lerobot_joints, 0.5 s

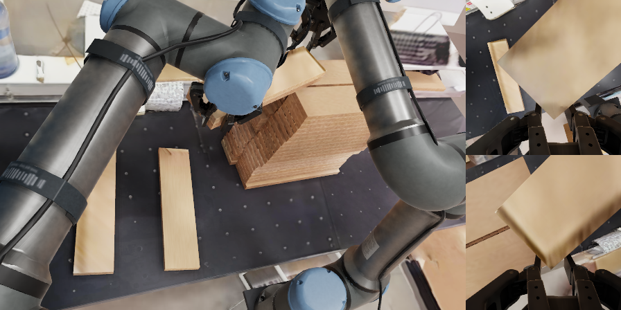R joints -84 -101 -62 -112 93 -154, 543 -364 428, -10 4 -99, 35 94 0, 32. L joints -125 -87 -80 -97 92 -15, 328 -76 425, 9 -3 -100, -34 -94 0, 32. Camera -100 216 1007, 47 -41 -78, -27 -91 32
{"right_j1.pos": -83.8, "right_j2.pos": -101.2, "right_j3.pos": -61.9, "right_j4.pos": -112.5, "right_j5.pos": 92.7, "right_j6.pos": -154.4, "right_grip.pos": 37, "left_j1.pos": -124.7, "left_j2.pos": -87.2, "left_j3.pos": -80.1, "left_j4.pos": -97.5, "left_j5.pos": 91.9, "left_j6.pos": -15.1, "left_grip.pos": 37}

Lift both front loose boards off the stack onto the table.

{"right_j1.pos": -70.2, "right_j2.pos": -103.1, "right_j3.pos": -64.5, "right_j4.pos": -107.9, "right_j5.pos": 93.6, "right_j6.pos": -150.7, "right_grip.pos": 36, "left_j1.pos": -114.7, "left_j2.pos": -74.2, "left_j3.pos": -95.6, "left_j4.pos": -94.0, "left_j5.pos": 91.6, "left_j6.pos": -14.3, "left_grip.pos": 36}
